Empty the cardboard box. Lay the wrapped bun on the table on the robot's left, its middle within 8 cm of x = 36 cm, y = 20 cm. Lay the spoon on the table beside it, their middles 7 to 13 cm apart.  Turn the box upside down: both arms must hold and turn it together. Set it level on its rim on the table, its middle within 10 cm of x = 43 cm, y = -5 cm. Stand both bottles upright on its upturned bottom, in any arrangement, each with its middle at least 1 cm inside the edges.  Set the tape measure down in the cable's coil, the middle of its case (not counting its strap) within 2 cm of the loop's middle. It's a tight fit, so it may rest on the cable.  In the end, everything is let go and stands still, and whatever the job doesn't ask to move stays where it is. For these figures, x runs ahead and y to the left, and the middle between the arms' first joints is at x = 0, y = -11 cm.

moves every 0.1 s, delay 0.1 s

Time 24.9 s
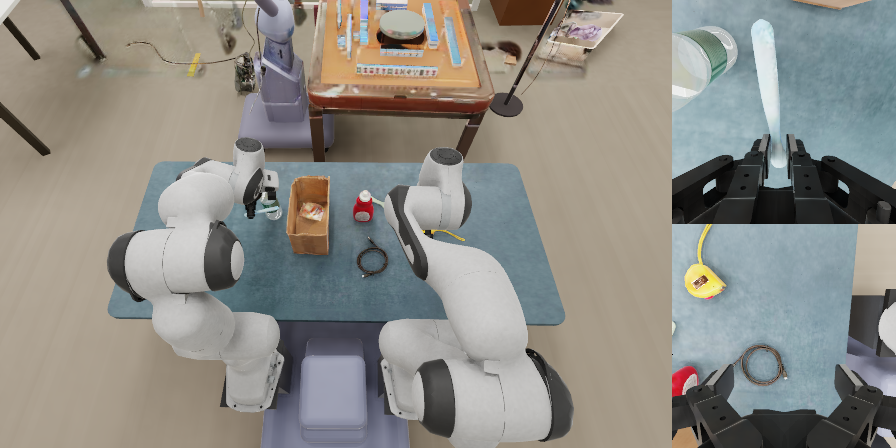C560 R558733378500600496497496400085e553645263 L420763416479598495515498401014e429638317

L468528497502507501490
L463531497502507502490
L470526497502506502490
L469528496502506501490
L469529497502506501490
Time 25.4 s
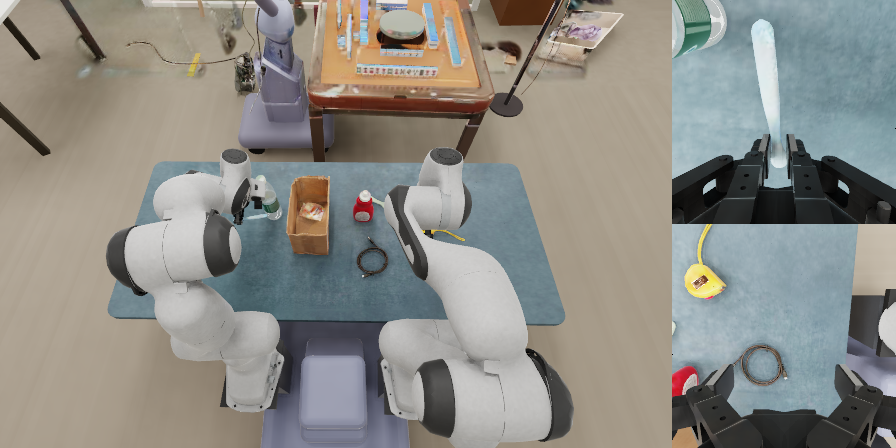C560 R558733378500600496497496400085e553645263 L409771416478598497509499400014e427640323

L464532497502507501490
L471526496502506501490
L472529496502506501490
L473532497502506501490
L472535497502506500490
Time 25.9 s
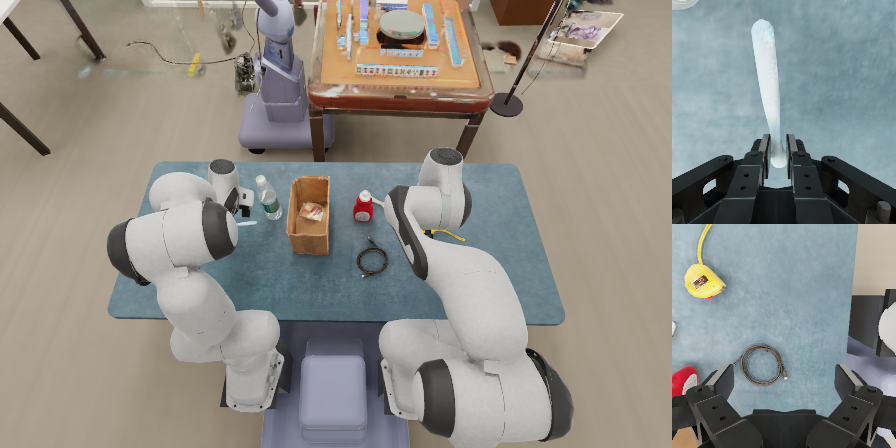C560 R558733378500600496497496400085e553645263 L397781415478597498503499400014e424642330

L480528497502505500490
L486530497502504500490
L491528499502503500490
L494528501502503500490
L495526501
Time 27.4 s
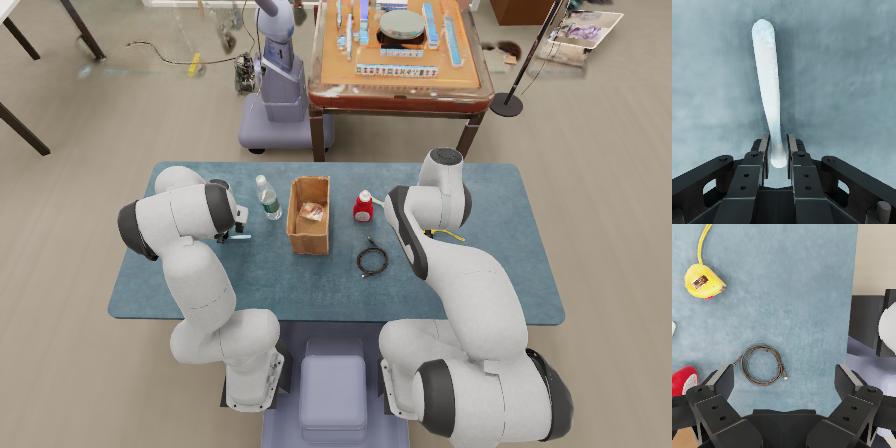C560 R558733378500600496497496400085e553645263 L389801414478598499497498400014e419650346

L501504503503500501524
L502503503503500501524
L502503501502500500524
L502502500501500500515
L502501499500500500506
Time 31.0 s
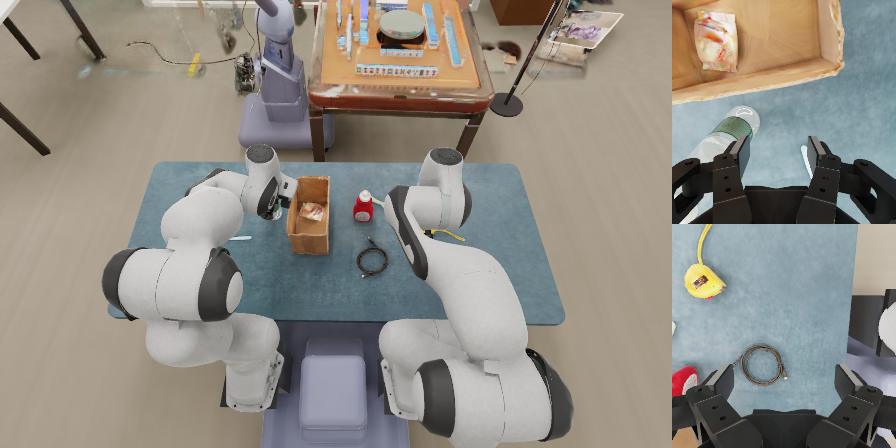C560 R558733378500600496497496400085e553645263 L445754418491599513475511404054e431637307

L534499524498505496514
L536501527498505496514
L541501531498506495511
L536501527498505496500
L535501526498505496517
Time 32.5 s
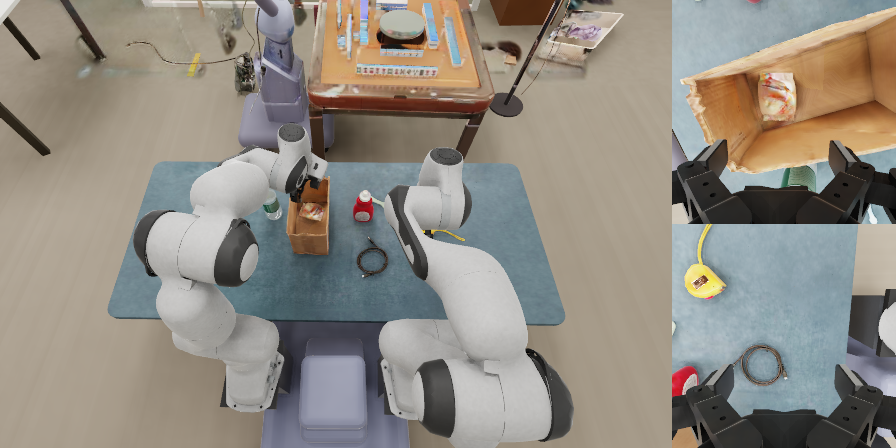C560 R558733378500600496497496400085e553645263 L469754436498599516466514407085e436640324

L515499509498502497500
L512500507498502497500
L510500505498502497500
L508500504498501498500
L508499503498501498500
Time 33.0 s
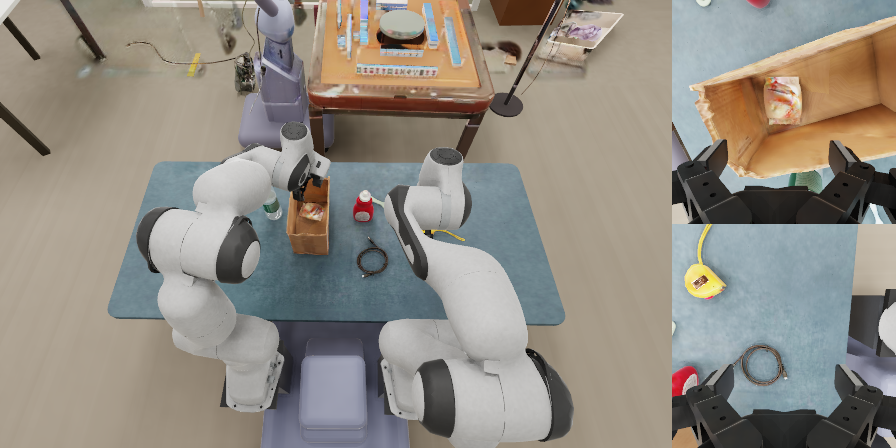C560 R558733378500600496497496400085e553645263 L471754437499599516466515407085e436641326

L508499503498501498500
L506499503498501498500
L504500502
hold
hold
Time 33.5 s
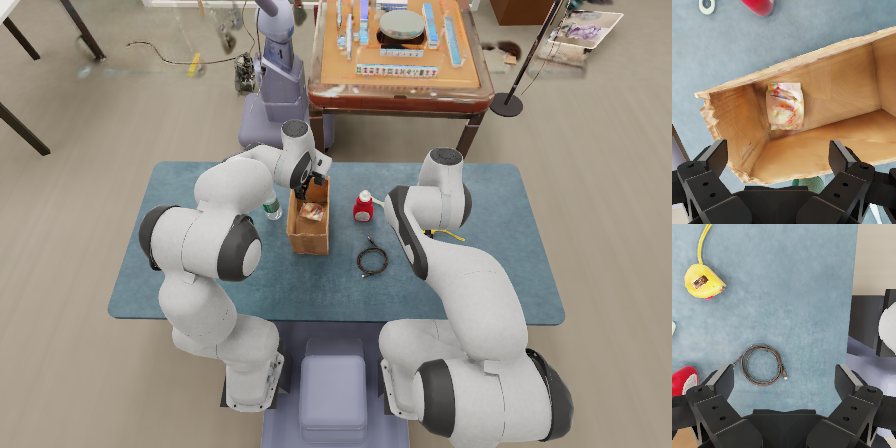C560 R558733378500600496497496400085e553645263 L473754438501599514465514407085e436641327

hold
hold
L498499500
L498499500
L498499500
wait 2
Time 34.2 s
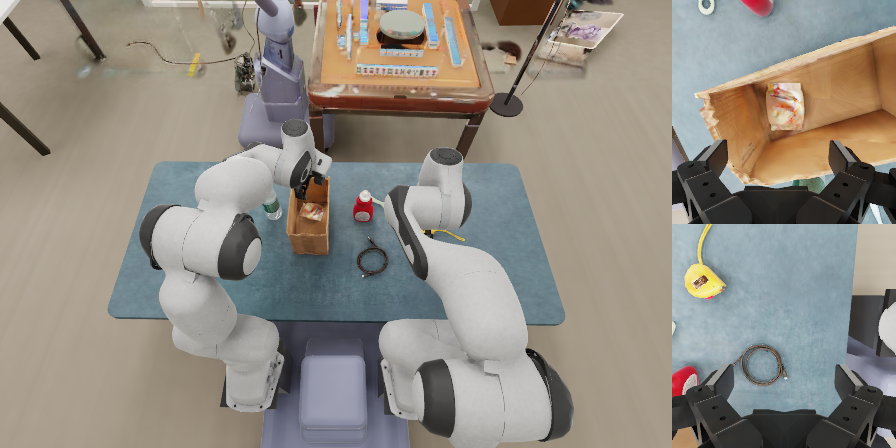C560 R558733378500600496497496400085e553645263 L473754438501599514465513407085e436641328

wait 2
L500510499
L500520499
L501535499
L501547499502500499500
L501553499
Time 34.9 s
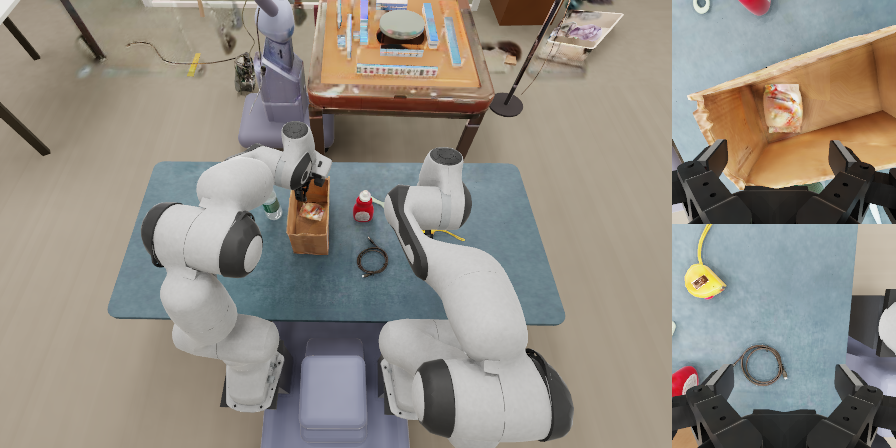C560 R558733378500600496497496400085e553645263 L473758438501599513465513407085e437642330

L501556499503500500500
L500555500503499500500
L499553501504499501500
L499553503504501501500
L499553504504503501500
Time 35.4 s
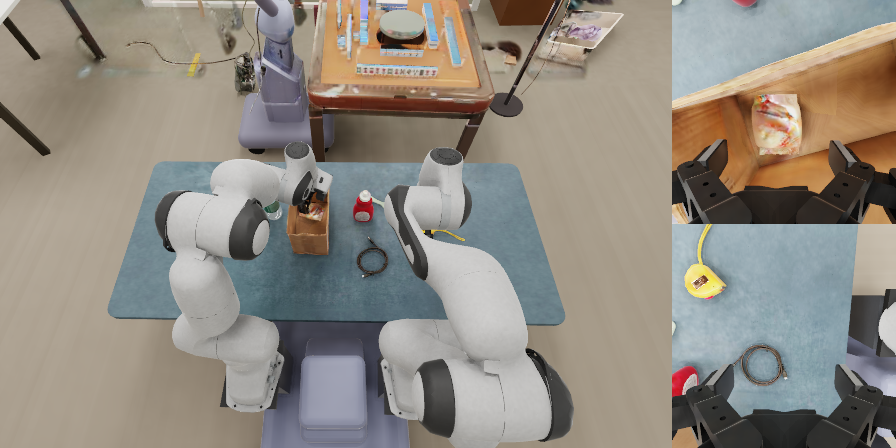C560 R558733378500600496497496400085e553645263 L474777437503599514465514407085e438647340

L500544505503503501500
L501542508503507501500
L501539511503510501500
L502530513503510501500
L501529514503508501500
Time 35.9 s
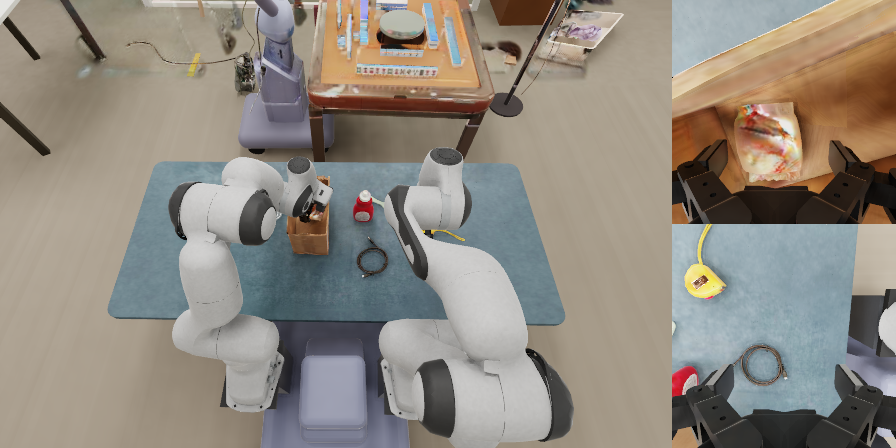C560 R558733378500600496497496400085e553645263 L474792437504599514459514410085e440653350

L500526513503507501500
L500524512503506501500
L500522511503506501500
L500516509503505500500
L499513508502503501500
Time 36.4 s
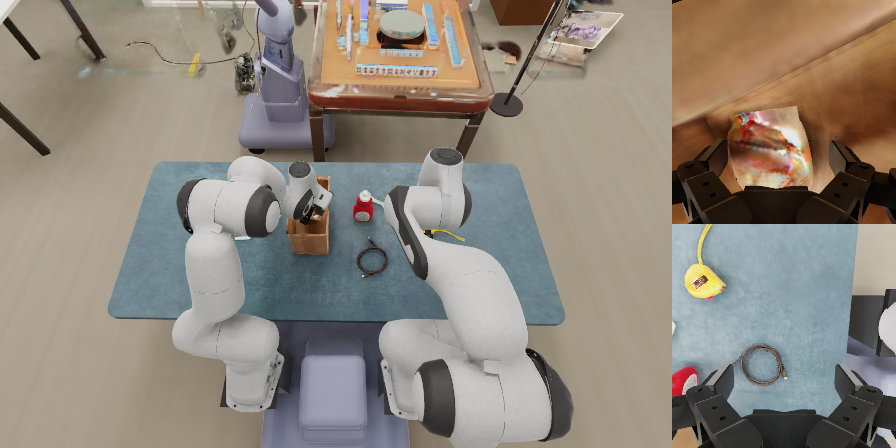C560 R558733378500600496497496400085e553645263 L474800440505599514453514413085e440658356

L499510506502503501500
L498508502497502504500
L496507498492502507500
L497506499493502506500
L498505499493502506500
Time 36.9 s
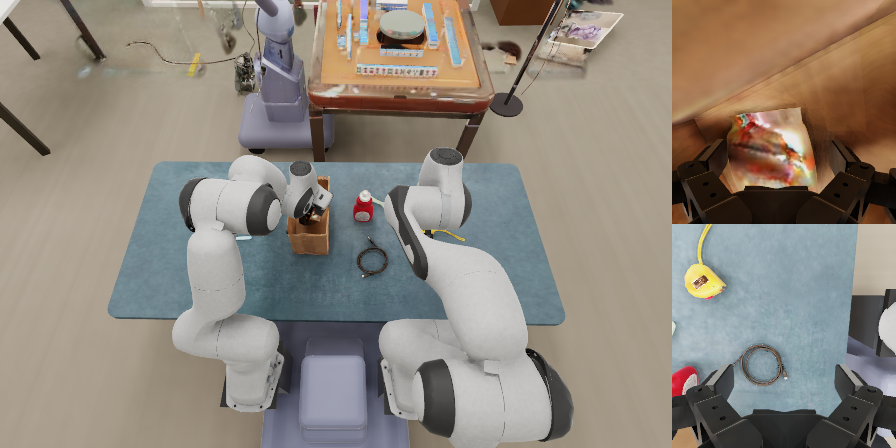C560 R558733378500600496497496400085e553645263 L473802439503600509452509412085e440659358

L499506498493502506500
L500506498495502506500
L501506500497502504500
L501505501499502503460
L500503501500501503460
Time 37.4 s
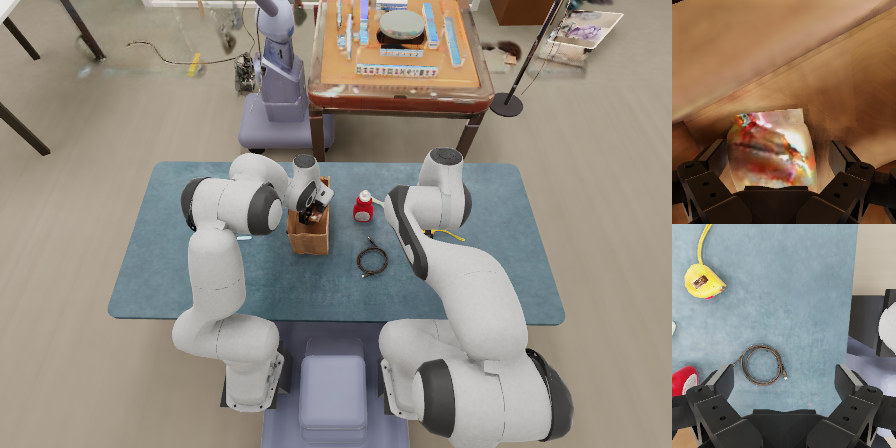C560 R558733378500600496497496400085e553645263 L473802439499600501452501412083e441660359

L500503501500501503460
L499503500500501503460
L499504500501501503460
L500504500501501502460
L500504500501501502460
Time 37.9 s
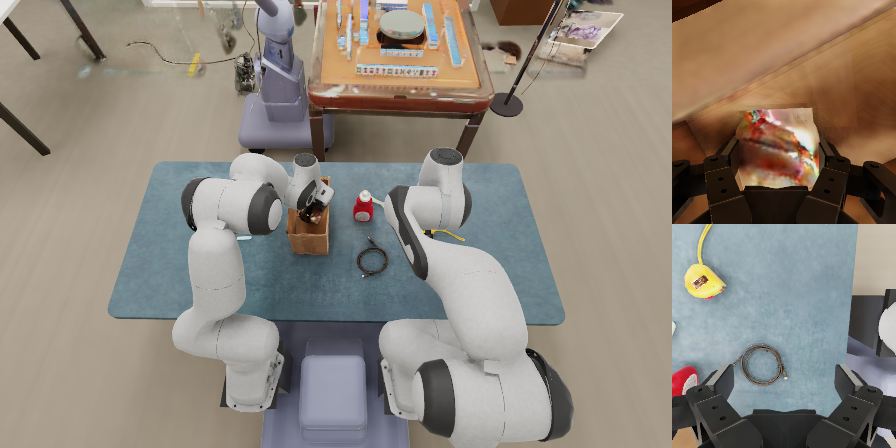C560 R558733378500600496497496400085e553645263 L473802439498600501452500412060e441660359

L500504500501501502460
L500504500
L500504500
L500504500
L499504500
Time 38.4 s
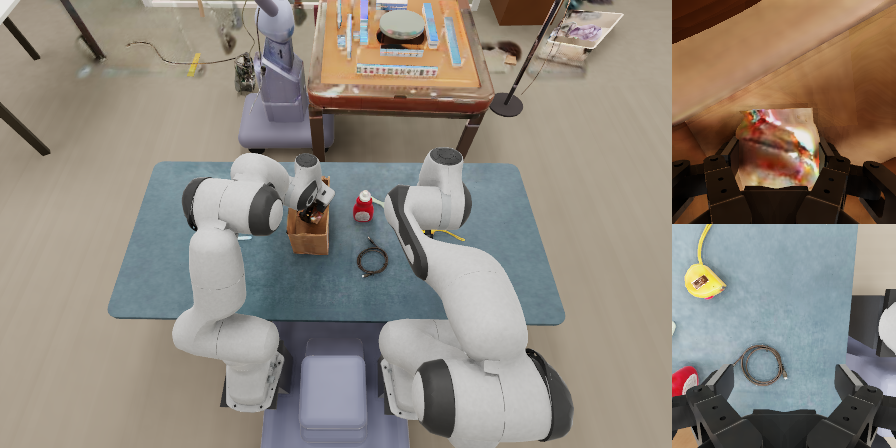C560 R558733378500600496497496400085e553645263 L473802439497600501451500413059e441660359

L499504500
L499504499
L500500498500497500490
L500495496500495500490
L501482492500490500490
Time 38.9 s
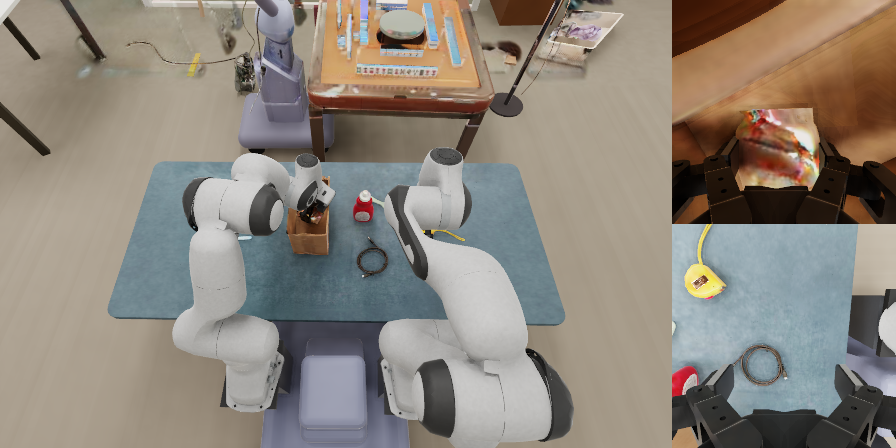C560 R558733378500600496497496400085e553645263 L473802439497600501452500412059e442659358

L502468488500485500490
L502449486500481500490
L501431484500479500490
L499417484500478499490
L498410484500477499490
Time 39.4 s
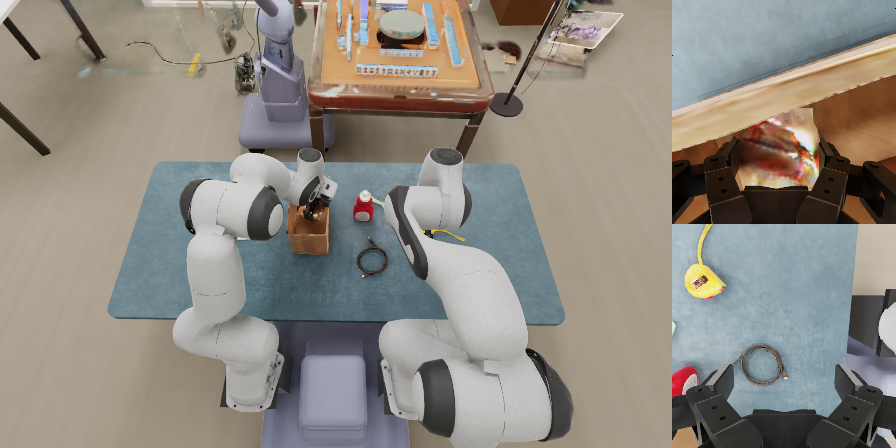C560 R558733378500600496497496400085e553645263 L474792438495600501469499405059e442656353

L497432485500483498490
L497433484500484498490
L498434483499484498490
L495432481499486498490
L493428481499489498490
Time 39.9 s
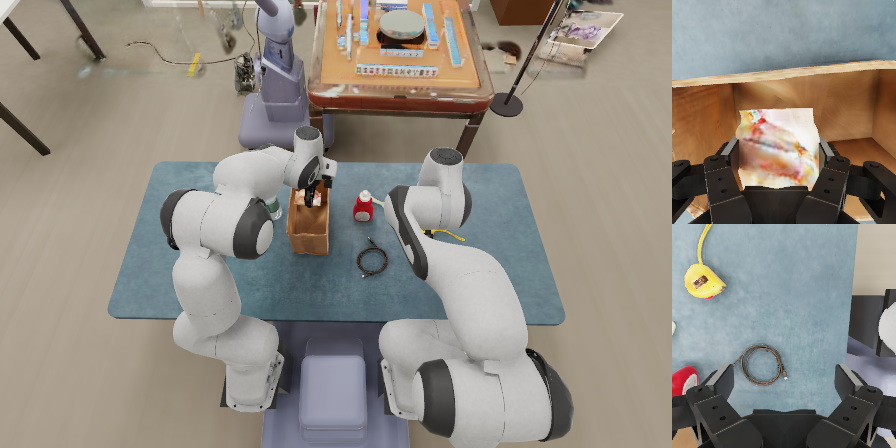C560 R558733378500600496497496400085e553645263 L473768437494600501490500400059e440646339

L483442476499493497490
L473457471499495497490
L473474471499497497490
L468488466499499497490
L465495462498500497490
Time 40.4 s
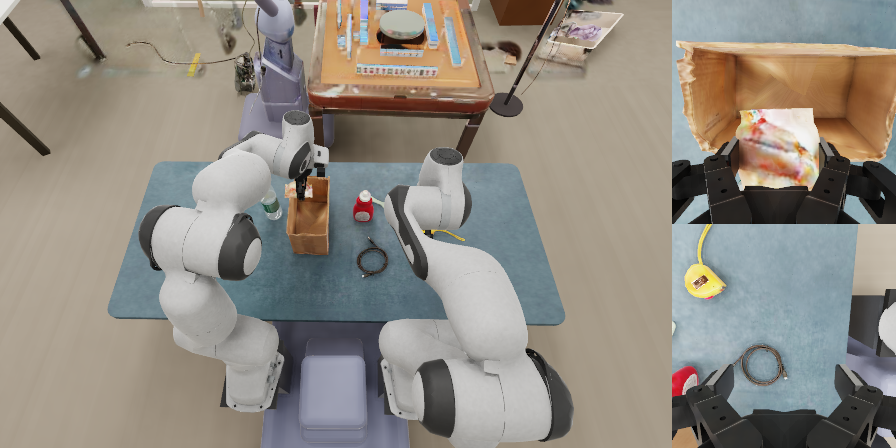C560 R558733378500600496497496400085e553645263 L466751433493600501499501400059e436641326

L461498460499501496490
L470496467500501496490
L470495467501501496490
L469495467501501496490
L465496465502501496490
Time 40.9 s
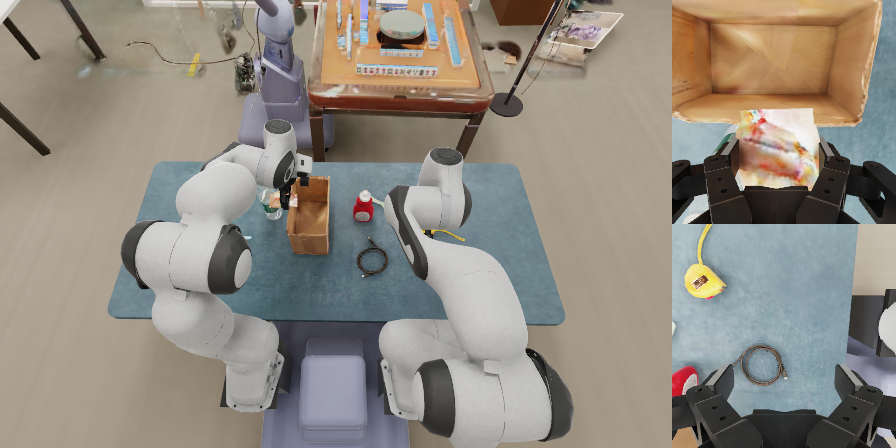C560 R558733378500600496497496400085e553645263 L453752423492600498500498400059e433639318

L473496471502501496490
L471498470502501496490
L470500469502502496490
L466502467502502496490
L464510467502502496490
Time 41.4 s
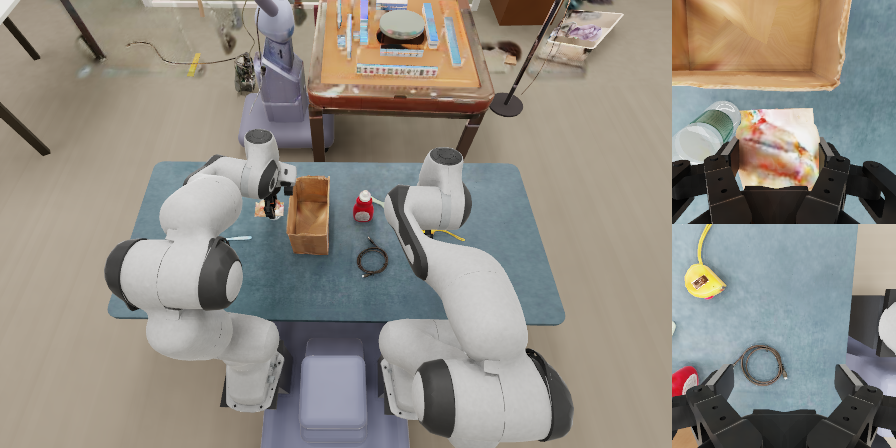C560 R558733378500600496497496400085e553645263 L442753415493600497500497400059e430637310

L465516467503501497490
L469520470503501497490
L474527472503502498490
L477532475502502498490
L478536477502502499490
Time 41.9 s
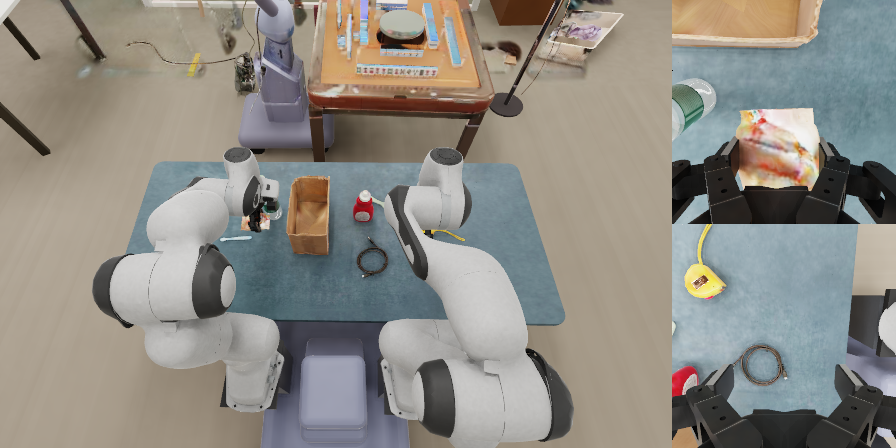C560 R558733378500600496497496400085e553645263 L430761406495600498500498400059e428637305

L483527483502502499490
L483529485502502500490
L481532486502502500490
L479538485
L482530487
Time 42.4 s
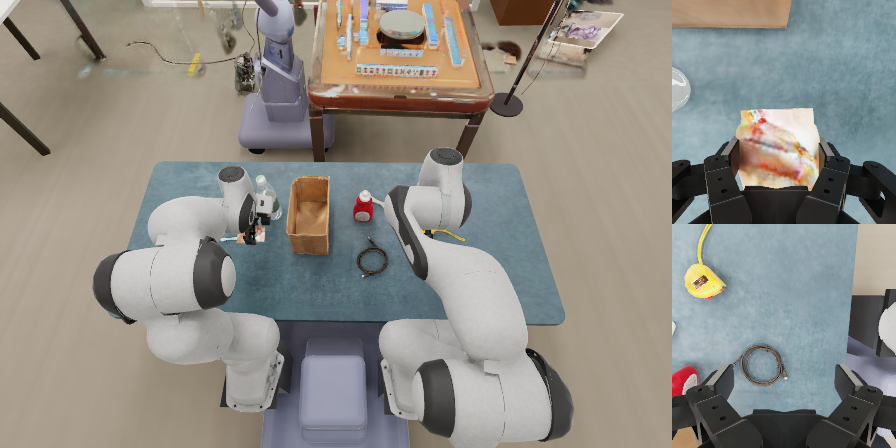C560 R558733378500600496497496400085e553645263 L424773401496600499500499400059e427637309

L482533487
L483535488
L482539488
L485531490
L488531492
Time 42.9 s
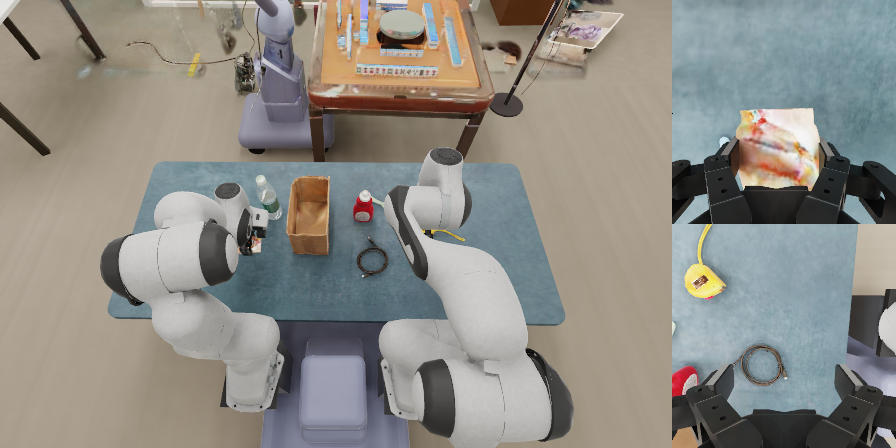C560 R558733378500600496497496400085e553645263 L418787397496600499500499400059e427639319

L491528495
L493526496
L494524496
L494521496
L494516497
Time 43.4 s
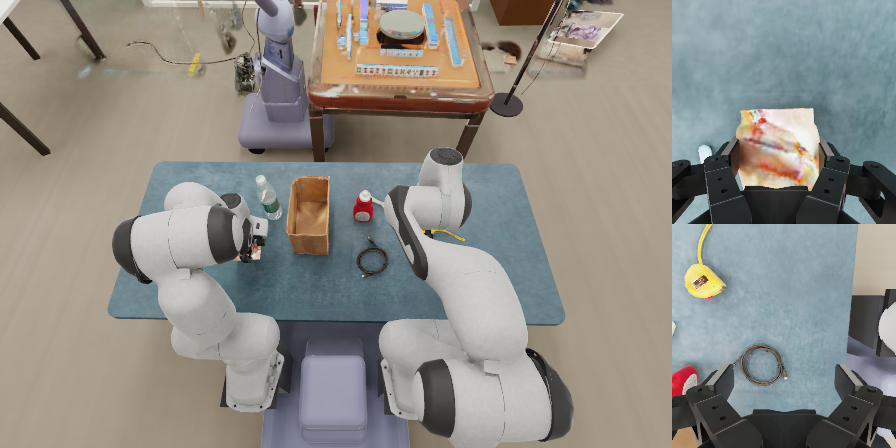C560 R558733378500600496497496400085e553645263 L417796395495600499499499400059e427641329

L495512498
L496510500
L497509501
L498509501
L498510501
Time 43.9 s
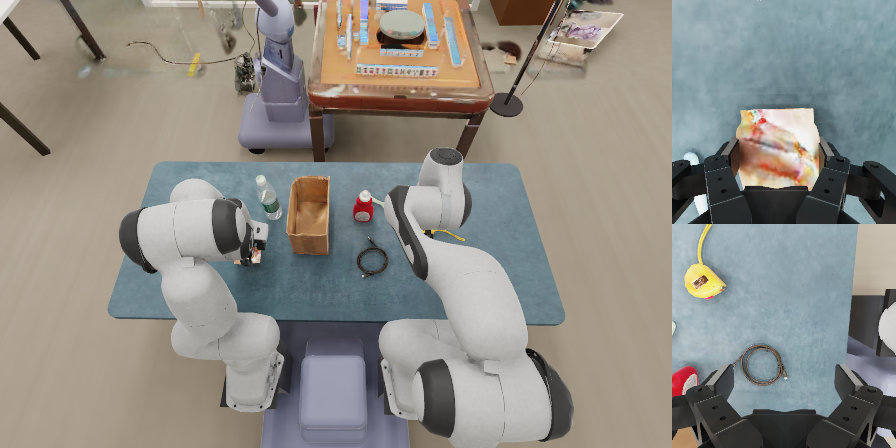C560 R558733378500600496497496400085e553645263 L416801394495600499499499400059e427644335

L498507502
L498505502
L498502503
L499501503501500498526
L499501502501500498526
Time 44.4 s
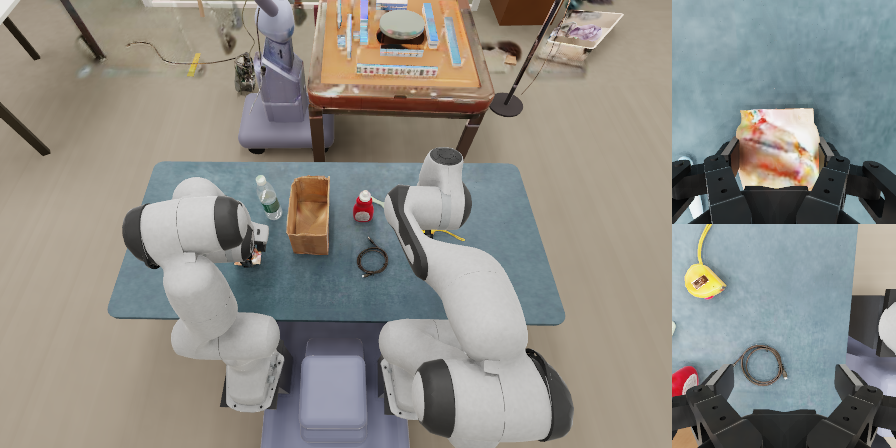C560 R558733378500600496497496400085e553645263 L416803394495600499499499400059e427645337

L499501502501500499526
L498501501501500499519
L499500501501500499510
hold
hold
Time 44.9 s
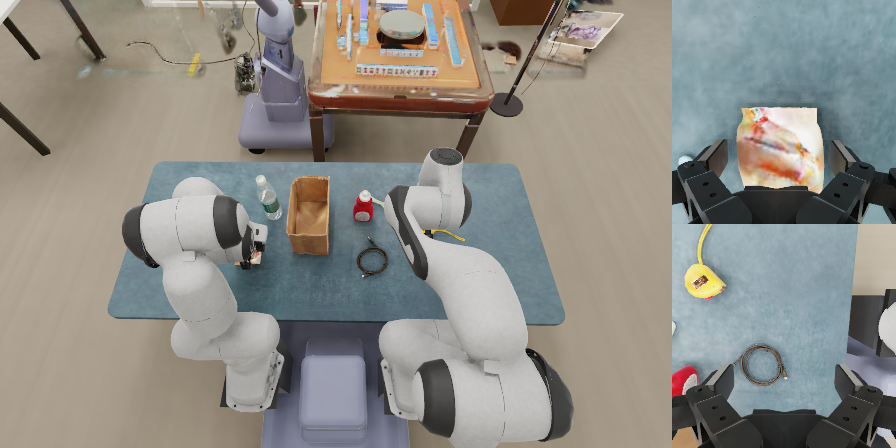C560 R558733378500600496497496400085e553645263 L415803395496600500499500400085e426645338

hold
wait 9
R495502504501499502500 L500491499
R489504507503499505500 L501483500
R477509516506497510486 L504469501501501498500
R466514523509496515486 L507458502502502495500
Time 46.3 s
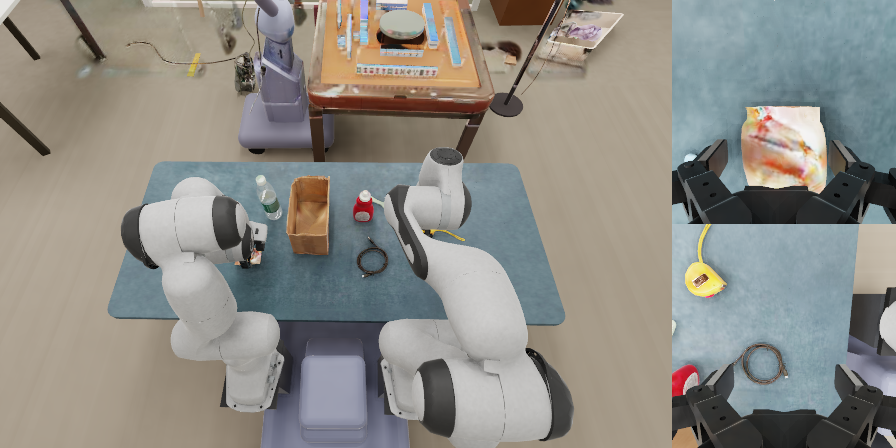C560 R557733379498600497497497400083e553645263 L416802396497600501499501400085e426644336

R469515521508496514489 L507460500502502495500
R468517521509495515487 L511460501505503491500
R466517523510495516489 L515462501506503488500
R467516522510495515491 L516468499506504487500
R465516523510495516489 L520469501507505486500
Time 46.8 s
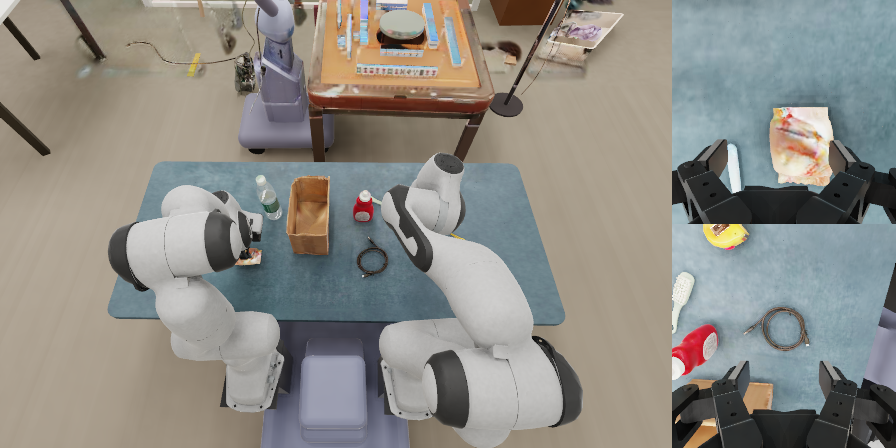C560 R543738387479597508502508400059e558643268 L418788400508599508497509400085e427640322

R463517525511495517489 L524468504508506484500
R466515524510496515492 L524471504508505485500
R466517524510496515489 L525470507509505484478
R465517526511496516489 L527470511509506483478
R468516524510496515491 L526472511508506484481
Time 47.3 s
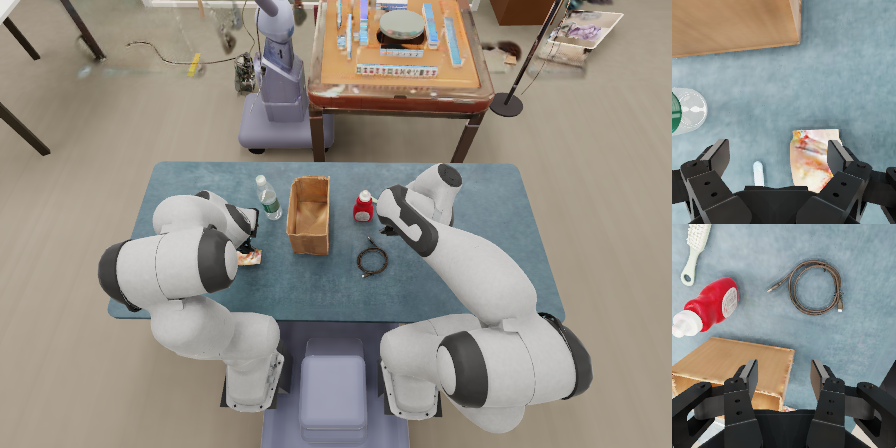C560 R531742395461590517504520402041e563641275 L424779403524596518495519402077e427638314

R468517525510496514488 L527471514509506483471
R467518526511495515488 L528470516510506482480
R470516525510496513488 L527473514509505483482
R469516528510496513486 L527472515509505483472
R468515531511496513489 L528471516509506483481
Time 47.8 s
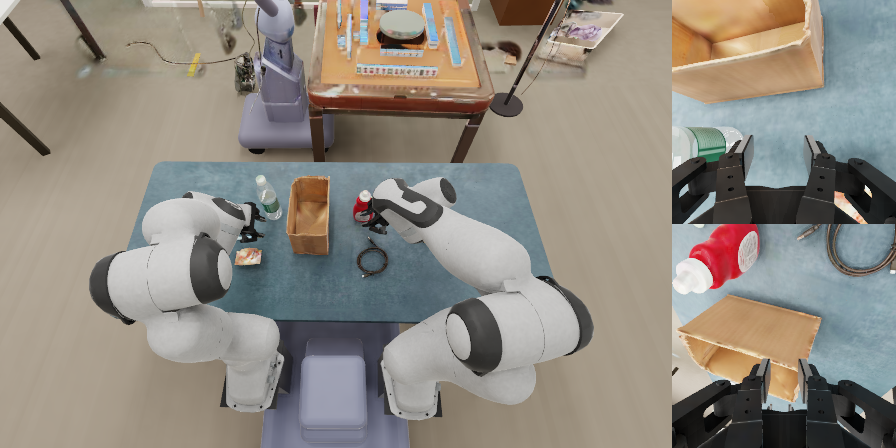C560 R518748402441577524503532405023e567639289 L432770408543586527495532405042e425637309

R470514531511496512492 L526472515509506484483
R474514530510497510486 L524474514508505485468
R477513527508497509486 L521477512507505486476
R480510524507496508489 L519480510506504488478
R483507521506497507500 L517483508505504490488
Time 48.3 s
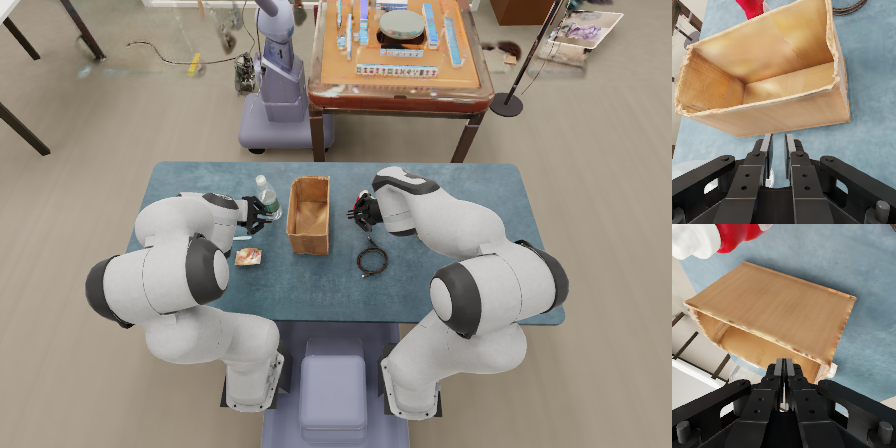C560 R507752409429564530500542409001e562638303 L439761414558574533497543410007e424637308

R486506519506497506500 L515486507504504491500
R489504515505498505500 L513489505503503493500
R490503513504498504499 L511490504503503494500
R491503512504498504499 L511491504502503494500
R490502511504499504499 L511491504502503494499
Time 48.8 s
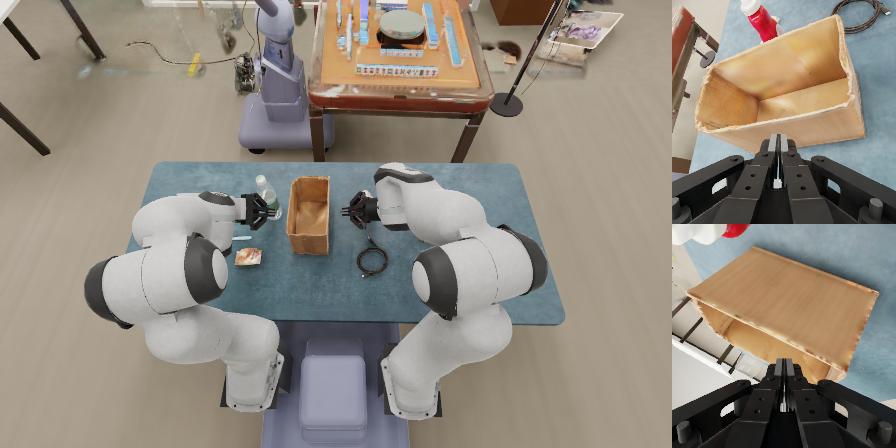C560 R502755413424558530500546411001e556638311 L442758416564568536499547412001e424637308

R490502511504499504499 L511491505502503494499
R492502510503499504499 L510493504502503494499
R494502508503499503499 L509495503501502495499
R497501507502499502499 L507497502500502497499
R498500506 L506498502500502497499
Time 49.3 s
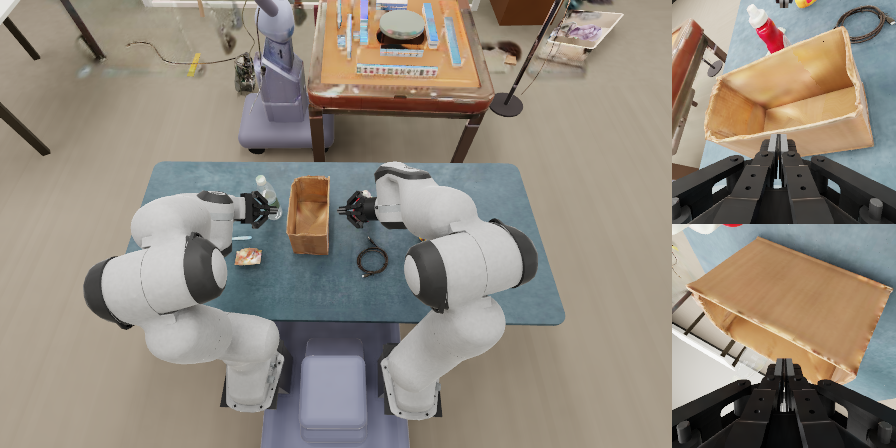C560 R500756415422554531499548412001e554639314 L444755417567565537500550413001e423637308

R498499505 L506498501500502498499
R498498505 L506498501500502498499
R498499504 L505499501
R499500503 L503500501
hold
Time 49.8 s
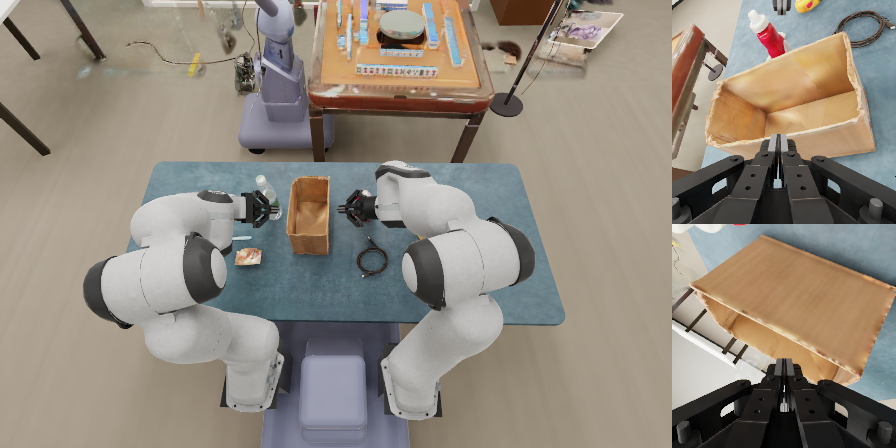C560 R500755416421553531499549413001e553639315 L445755417568564536500550413001e423637308

hold
hold
hold
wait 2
R499514499 L501514500
R497529499 L502529500
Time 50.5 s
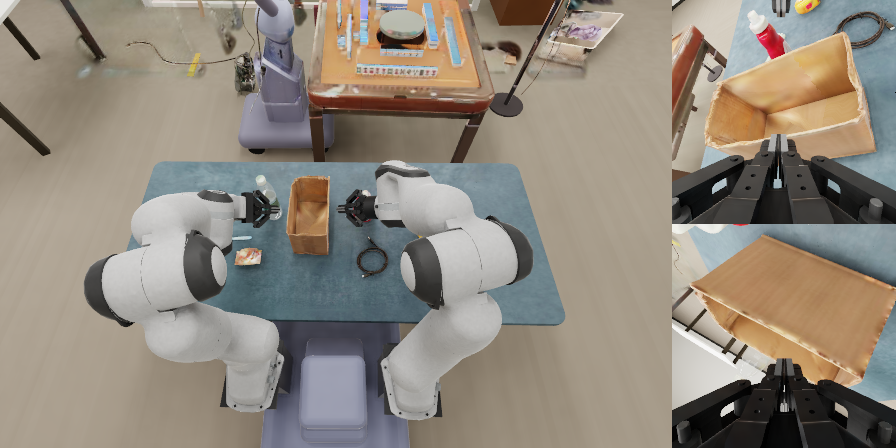C560 R499756417421553531499550413001e552639316 L446755417568563536499550413001e423638310

R498534498 L502534499
R498544498 L502543499
R498548500 L502547500
R497551501 L502550502
R498541502 L501540503
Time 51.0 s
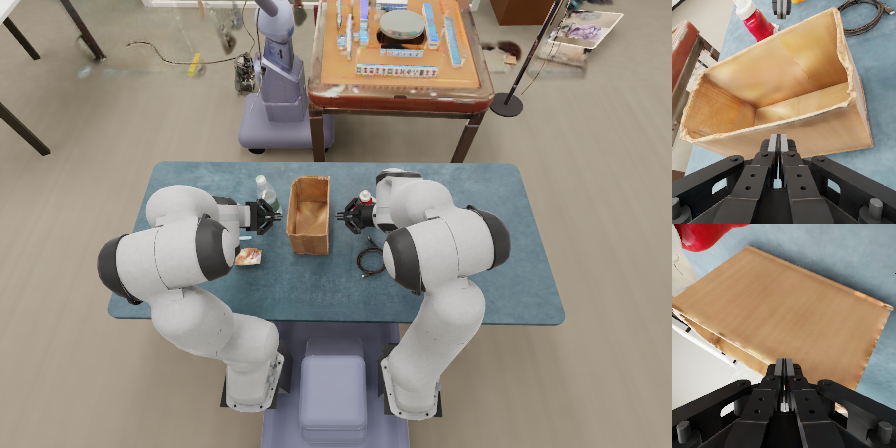C560 R498767416421552532498550413001e545642323 L446767416569563537500550414001e425639320

R497543502 L502541503
R496542503 L502540504499501500499
R496539502 L503537503
R497529502 L504527503
R496518502 L505517503
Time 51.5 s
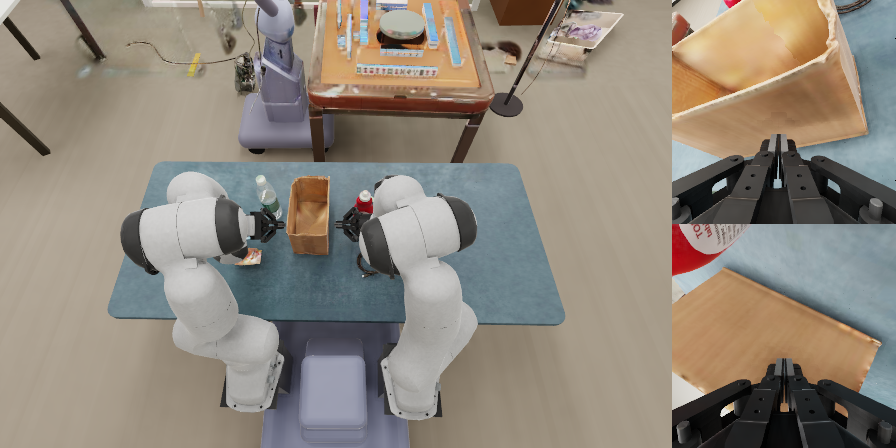C560 R497782416421553532499550413001e535648334 L447782416569563536499550413001e428643334

R494508502 L508507503
R492502501 L511501502
R489500500 L514499501
R488500499 L515499499
R485500498 L517498499
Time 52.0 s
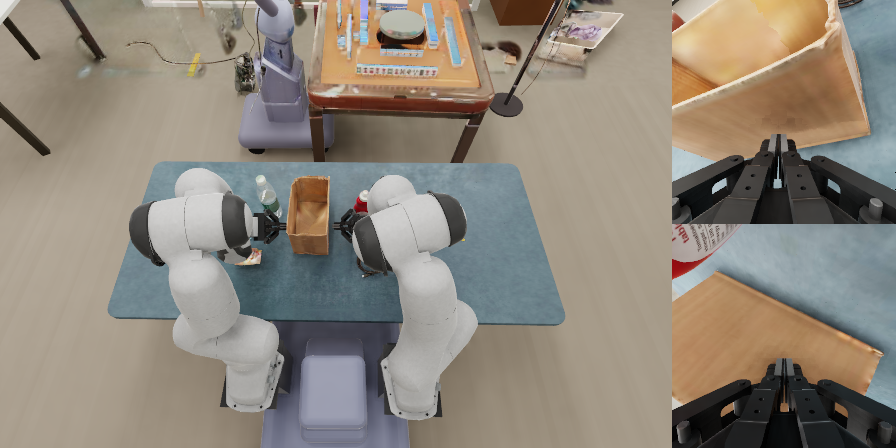C560 R495784417421553532499550414001e532650336 L449784417569563535499550413001e429645338

R485500498 L517498498
R485501498 L515498498
R485501497 L516498497
R482501497 L519498496
R479501496 L522498495
